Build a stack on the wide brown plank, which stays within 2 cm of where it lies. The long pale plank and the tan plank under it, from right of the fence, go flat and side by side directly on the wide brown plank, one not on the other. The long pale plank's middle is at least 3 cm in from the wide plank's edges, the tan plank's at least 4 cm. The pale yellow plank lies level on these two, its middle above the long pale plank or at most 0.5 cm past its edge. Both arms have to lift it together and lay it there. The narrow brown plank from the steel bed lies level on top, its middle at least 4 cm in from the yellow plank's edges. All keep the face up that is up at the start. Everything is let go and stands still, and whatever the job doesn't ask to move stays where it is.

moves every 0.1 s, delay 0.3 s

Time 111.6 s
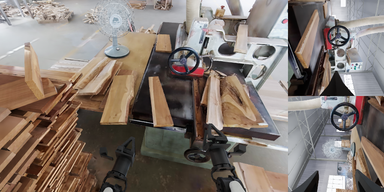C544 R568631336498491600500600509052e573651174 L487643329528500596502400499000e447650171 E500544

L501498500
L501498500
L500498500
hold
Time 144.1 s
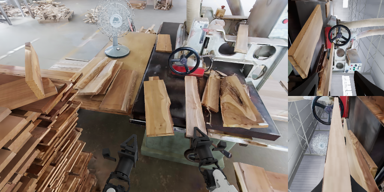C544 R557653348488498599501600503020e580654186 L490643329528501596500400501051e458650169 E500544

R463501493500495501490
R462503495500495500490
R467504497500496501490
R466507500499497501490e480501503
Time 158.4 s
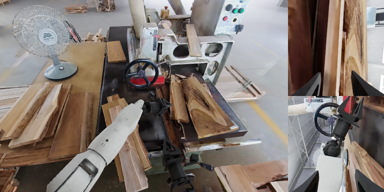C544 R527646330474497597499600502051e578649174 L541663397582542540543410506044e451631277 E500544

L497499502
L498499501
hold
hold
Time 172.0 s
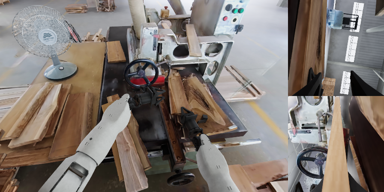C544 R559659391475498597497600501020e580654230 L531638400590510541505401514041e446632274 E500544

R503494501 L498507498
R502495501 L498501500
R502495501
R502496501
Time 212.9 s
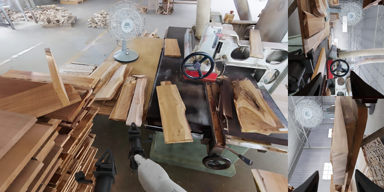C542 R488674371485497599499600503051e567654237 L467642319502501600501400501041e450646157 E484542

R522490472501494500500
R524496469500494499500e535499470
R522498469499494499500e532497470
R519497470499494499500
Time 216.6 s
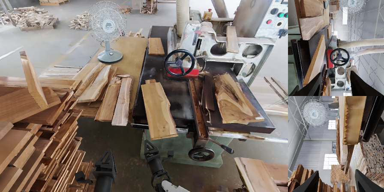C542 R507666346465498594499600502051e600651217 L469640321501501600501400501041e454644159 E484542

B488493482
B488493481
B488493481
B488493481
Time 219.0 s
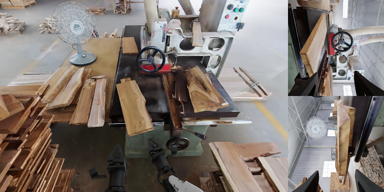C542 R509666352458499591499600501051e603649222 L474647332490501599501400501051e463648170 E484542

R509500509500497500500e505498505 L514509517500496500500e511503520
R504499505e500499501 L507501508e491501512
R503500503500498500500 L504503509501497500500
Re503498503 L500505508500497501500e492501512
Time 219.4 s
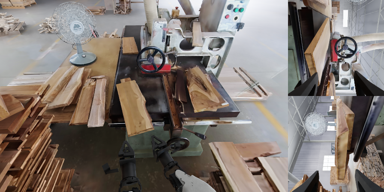C542 R515667357453499588500600501051e608648225 L483654341482502598500400502051e472651179 E484542

R504502506500496499500 L510511516500496500500
R504500506e505498506 L510505512e499501516
R503499505e502498504 L504505507e489500512
R505499507500498500500 L507506512500498500500
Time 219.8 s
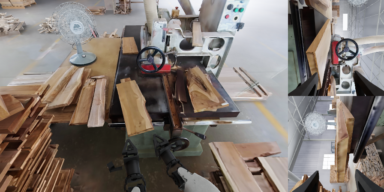C542 R515668358450500586500600500051e609647226 L485656344478500598500400500051e471652185 E484542

R502500505e503498506 L503507510e497500515
R503500506 L506509512499497500500
R502499504e502498504 L505501507e498500511
R501500508500498500500 L505509512500498500500
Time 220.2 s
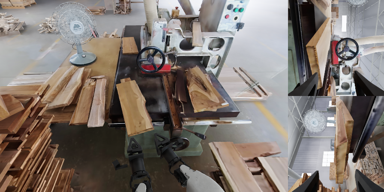C542 R517668359447500585500600500051e610647228 L487659347475501597501400501051e470652189 E484542

R501500511 L506514516500498500500
R501499509e500499508 L503512512e504499514
R500498507500499500500 L504507511
R499499505 L502502508501499500500
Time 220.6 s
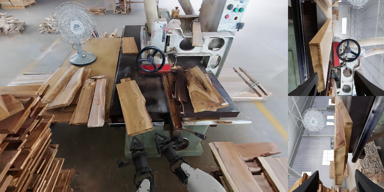C542 R518669362446500584500600500051e611647230 L489663351473500596501400501051e471653194 E484542

R498500507 L499508508
R497499508 L499509508e512499506
R496499507 L499508508e512499505
R496499506 L499506507
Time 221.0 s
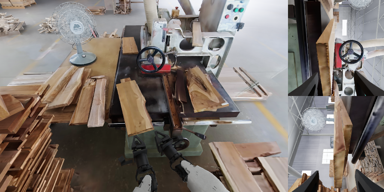C542 R517669364446500584500600500051e611647233 L490665354472501596500400501051e473653198 E484542

R496499505 L501506505
R495499504 L501506505
R494499503 L500504505
R494499503 L500503505
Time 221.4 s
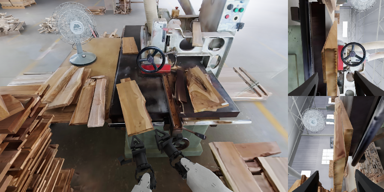C542 R518669367446500584501600501051e610647235 L489669356471501596500400501051e476653200 E484542

R496499502 L500502504
R497499501 L500500503
R497499500 L500498502
R497499500 L500498501
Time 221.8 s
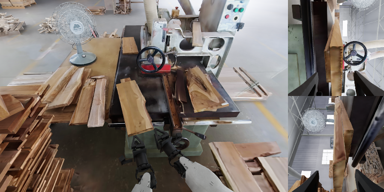C542 R517669368446500584501600501051e609647236 L489671358471501596500400501051e476653201 E484542

R497499500
R497499500
R498499499
hold
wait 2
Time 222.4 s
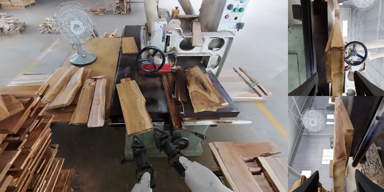C542 R516669368446500584500600501051e608647236 L489671358471501596500400501051e476653202 E484542

R492500506 L495499509
R484502511 L491498518
R481500518 L489496524
R482496521 L490494526
R486496522 L494497523
R490497519 L496499519
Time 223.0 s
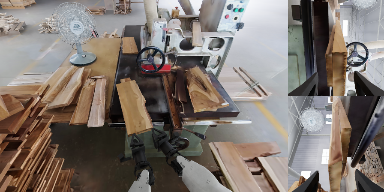C542 R511670371445500584500600500051e605648239 L486671363471501596500400501051e476652206 E484542

R491497514 L496499515e492497517
R495498508e489501504 L498498509e490498511
R496499507e490501502 L498497508
R496499507 L495499507
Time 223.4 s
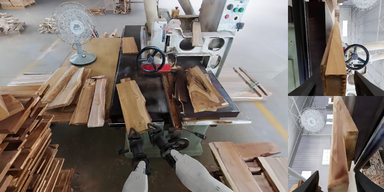C542 R506670378445500584500600500051e598649245 L484670371471501596498400501051e475652214 E484542

R497501507 L496502507
R497498508 L497501507
R496497508 L497498507
R496497508 L497498508e493497509
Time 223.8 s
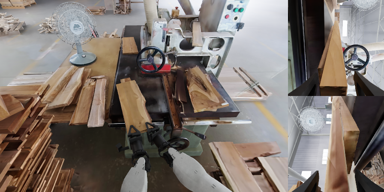C542 R505670380445500584500600500051e595650246 L483670374471501596499400501051e474651217 E484542

R497498506 L499498506e492498507
R499498503501500500460 L499498503500501501460
R500499500500500500460 L497499499500500501460
R500500499500500500462 L497501498500500501462
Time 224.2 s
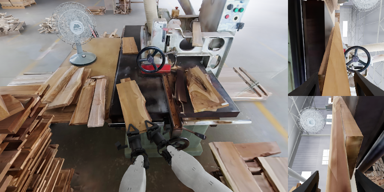C542 R504670383446500584500600500051e594650248 L483670377471501596498400501051e473651220 E484542

R500499500500500500479 L499499498501500501479
R500499500500500500479 L499498499501500501479
R500499500500501500479 L499498499501500501479
hold
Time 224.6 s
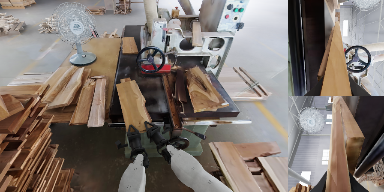C542 R504670383446500584500600500022e593650249 L482670377472502596499400501022e472651221 E484542

hold
hold
hold
R501487500502500501490 L500486500502500501490
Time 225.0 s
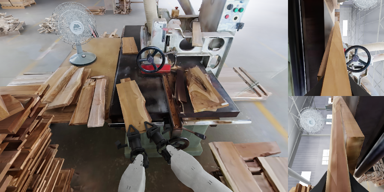C542 R503670383446500584500600500022e593650248 L482670377472501596500400501022e471651220 E484542

R500474500504500501490 L500474500504500501490
R500467500506500502490 L500464500506500502490
R500459502508500502490 L502459501508500502490
R502464504508500503490 L502464504508500502490
R502470505508500503490 L503469505507501503490
R501476505507500503490 L503474505506501503490
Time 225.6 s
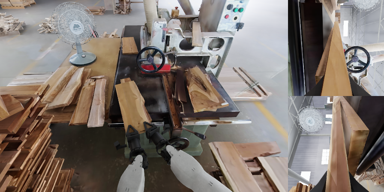C542 R502666381445501584501600499023e594650247 L481667375471501596499400501022e470651219 E484542

R501477505506500502490 L502476505506501502490
R501477505506500502490 L503477505506501502490
R502477505506500502490e497499501 L503476505506501502490
R501480504505500502490e497499500 L502479505506501502490
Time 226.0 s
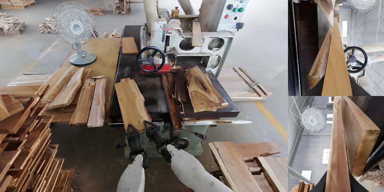C542 R502665381445500584500600500023e595650247 L481665375471501596499400500022e469651219 E484542

R501486504504501501490 L502485504504500502490
R500495502 L501494502
hold
hold
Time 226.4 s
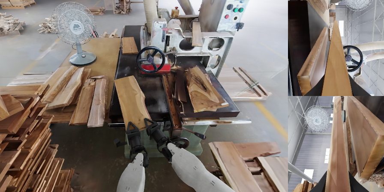C542 R503659382445494583498600506023e595649247 L482660376472495596502400495022e469651219 E484542

hold
hold
hold
hold
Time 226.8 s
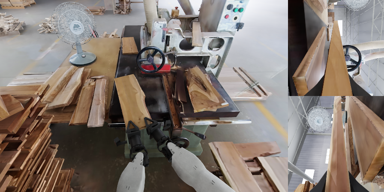C542 R503659382446494584499600506023e592650248 L481660377471495596501400496022e468651219 E484542

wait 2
R485497498500501500490 L486497499500502500490
R471496497500502500490 L471495498
R461494496500503501490 L461493498501504501490
R469494497 L469494497502502501490
R471494498500501501490 L471493498502502501490
R467494497500501501490 L468494498501502500490
R462494497500502501490e465501499 L463494498500504500490
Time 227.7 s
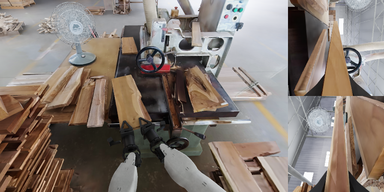C542 R492659381449494586499600506023e586651248 L470659376474495596501400495022e463651218 E484542

R470495497e471500498 L471494498
R468496497 L471495498
R466497497 L468497499
R461496498501500500490 L463497498501502500490
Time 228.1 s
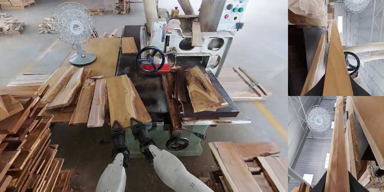C542 R479657380451494587498600506023e575651249 L457658375476495597502400495023e454650215 E484542

R470496498 L471495498
R470496498 L471495498
R466496498 L467495498
R461496499 L461497498
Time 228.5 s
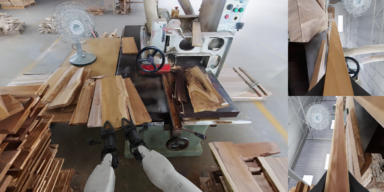C542 R469658379452494587499600506023e567651250 L447658375477495597501400495023e449649214 E484542

R469496499 L470495498
R470495499 L471494499
R466496498 L467495499
R461497499 L462496499
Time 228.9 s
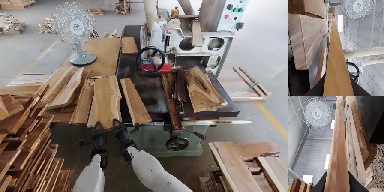C542 R457658378451494587499600506023e558649252 L435658374477495597501400496023e443648213 E484542

R458498498e475489517 L458497498
R459499499500500500490e476487519 L459498498501501499490
R467499500 L467498499
R473504500 L474503500
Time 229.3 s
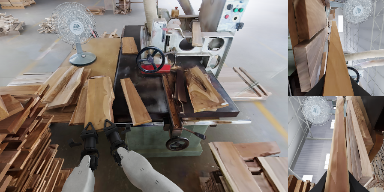C542 R443659377452494588499600506023e548646255 L421660373478495597501400496023e438646212 E484542

R479508499499500501490 L480506500500501500490
R483510499e492492514 L484508500
R489510499498499500490e500494514 L490508500e501499502
R495507502 L495506500500500499490
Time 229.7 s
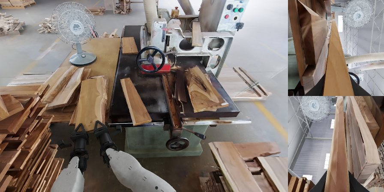C542 R435662377452494588499600506023e542643259 L413662373478495597501400496023e435645213 E484542

R499504502500499499490 L498503501
R499503500 L498502500500500498490
R499504500e505497510 L498503500
R498506500499500500490e506497511 L498505500499500499490
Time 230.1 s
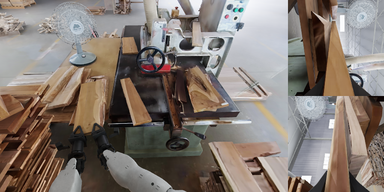C542 R432666377452497588499600504023e541642263 L410667372478497597502400498023e435645213 E484542

R499507502498499499490 L498507500498500498490
R499509501497499499490 L498507501498500498490
R499508500497500499490 L497506500
R500507499497500499490 L497505499
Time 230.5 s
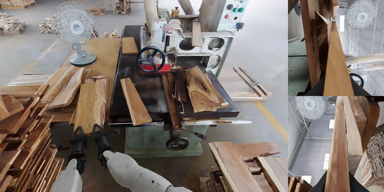C542 R432667377452496588499600504023e541641265 L410667373478497597502400497023e435645214 E484542

R500507499 L497505499
R500507499497500499490 L497505499
R500507499497500499490 L497505499
R500507499497500499490 L497505499
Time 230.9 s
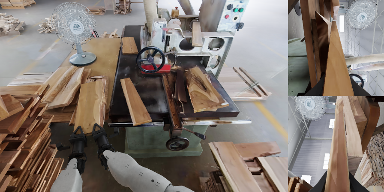C542 R432667377452496588500600504023e541641265 L410668373478497597502400497023e435645214 E484542

R500507499 L497504499
R500506499 L498504499
R501505499 L499504499
R500503499 L499503499
R501503500 L499503499
R501503500 L500503499
R500503499 L500502499
R500503499 L500502499
R500502499
R500502499499500500530 L500501499499500500531
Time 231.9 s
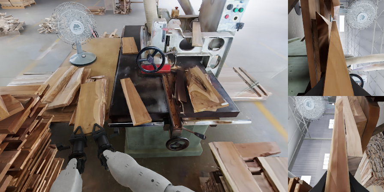C542 R432667378452497588499600503024e541641265 L410668373478497597501400497024e435645214 E484542

R500501499499500500530 L499501499499500500531
R500501499500499500527 L499500500499500500527
R500500499500499501508 L498501499499500500507
L498501499
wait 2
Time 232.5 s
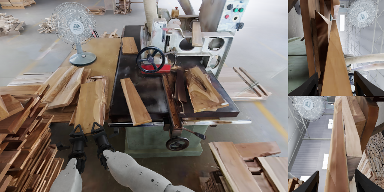C542 R432668378452497588500600503051e541641265 L410667373478497598501400498051e435645214 E484542

R505500487 L503499487
R510500475 L506500475
R512502469 L507502468
R514509473 L505507470
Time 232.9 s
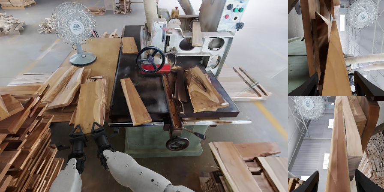C542 R431667377452497587499600503051e542642264 L410667373479497598501400497051e435646212 E484542

R512507480 L502505476
R508503489e515503499 L500500487
R505499491e513501502 L500498490
R506497493 L500497490
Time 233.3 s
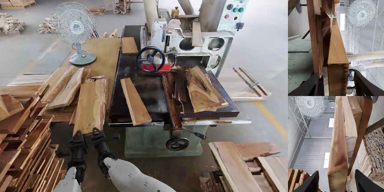C542 R435669365451498587499600502051e549645258 L414669361480498598501400498051e434646203 E484542

R508496495 L500498489
R506500493 L501503489
R505503492 L500502490
R505502492 L500499492
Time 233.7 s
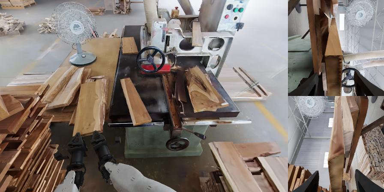C542 R436667363451496587498600503051e553647257 L415668358480498598501400498051e434646199 E484542

R504501492e509500501 L500498492
R504500493e509500503 L499499493
R504501498 L499499495
R504498503 L499499498
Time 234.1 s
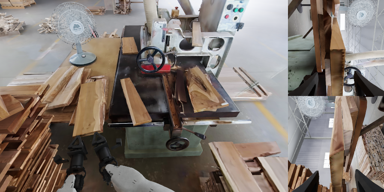C542 R437668360451497587499600503051e554647256 L415668355480498598501400498051e434646196 E484542

R503498503 L498498499
R502498502 L498498500
R502498502 L498498500
R501498502 L499499500
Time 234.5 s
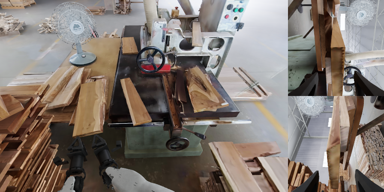C542 R438669358451498587499600502051e556648256 L415668354479498598501400498051e434646195 E484542

R501498501
R500498501
hold
hold
hold
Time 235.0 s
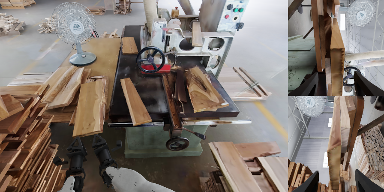C542 R438669358451497587499600503051e556648257 L415668354479498598501400498051e434646195 E484542

R500497510499500499500 L497498507499499500500
R499495520498499499500 L494497514498498499500
R496493526 L493496522
R493493528499499500500 L494494527499500500500
R489497522 L496495526
R486497515 L497496522
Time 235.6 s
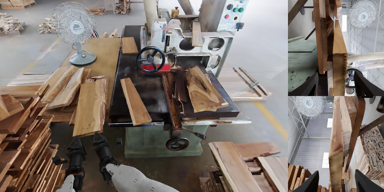C542 R438667365451499587500600501051e555646260 L412668358477500597501400500051e433646198 E484542

R485496510 L500498518
R489497505 L502500511
R492499504 L502499510
R494500505 L502499509
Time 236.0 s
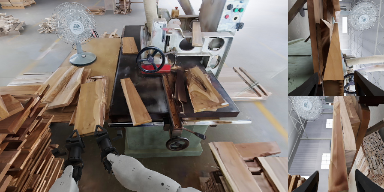C542 R435667373451500587501600500051e551644265 L409667366476501597501400501051e433646206 E484542

R494499506e496493511 L501499510
R493497506e496493512 L502498510
R493495506 L502498510
R495497508 L502498510
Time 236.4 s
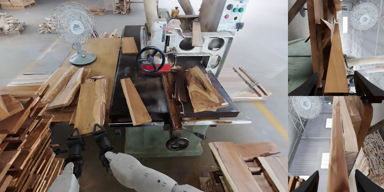C542 R433668375451501587500600499051e548642268 L408668369476501597501400501051e433645210 E484542

R496500504 L502498508
R496499500500500500460 L503498505501500500460
R496498498500500500460 L503499503500500500460
R496498498500500500462e500497503 L504499502500500499462
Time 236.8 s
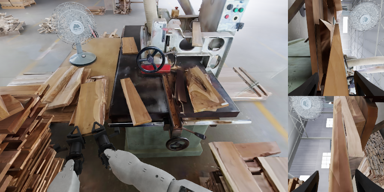C542 R433667378451500587501600500045e547641270 L407667371476501597500400501045e434645212 E484542

R497498498501499500479 L503499501500501499479
R497497499501499500479 L503499501500501500479
R498497500500500500479 L503499501500500500479
R498498499 L502499501
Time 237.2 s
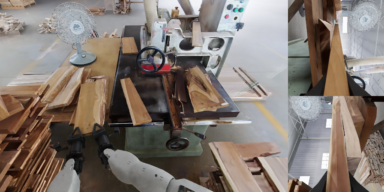C542 R432667378451500587500600499022e546640271 L408668372476501597500400501022e434645213 E484542

R498497499 L502499501
R498498500 L502499501
R499498500 L502499501
R499498499
R499498499
hold
R499491500504500501490 L501491500504500501490
R499483500508499502490 L501482500508500502490
R499485500507500502490 L501484500507501502490
R499486499506500501490 L501486500506501502490
R499486499505499501490 L500486500506501502490
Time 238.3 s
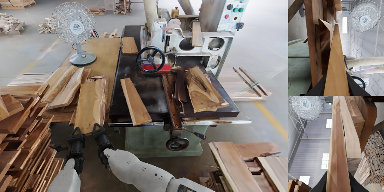C542 R432667378451500587500600500023e546640271 L408668372476500597500400500022e434645213 E484542

R499486500505499501490 L500485500505501502490
R499486500505499501490 L501485501505501502490
R499486500505500501490 L500485501505501502490
R499487500505499501490 L500487500505501501490
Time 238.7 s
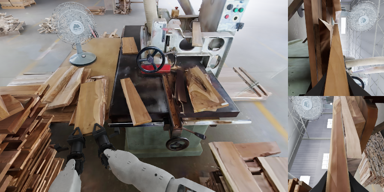C542 R433667378451499587500600501023e546640271 L408668372476499597500400499022e435645213 E484542

R498488500504499501490 L500488501504501501490
R498491501503500501490 L501491501
R499494501 L501493501
R498494500 L501494501
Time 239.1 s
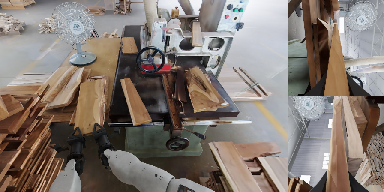C542 R433666378451496587500600504023e547640271 L408667371476496597501400496022e435645213 E484542

R498495500 L501495501
R498496500 L501496501
R498497500 L500496501
R499498500 L500497501
